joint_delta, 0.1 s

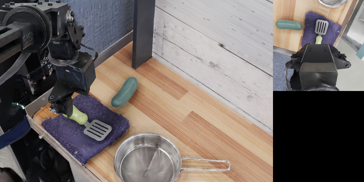R joints 34 14 16 0 59 104, 270 180 68, -1 -2 -100, -94 -33 2, 37. Camera 87 -124 528, 45 42 -79, 69 -73 0

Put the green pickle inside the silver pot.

R471515457498516302509
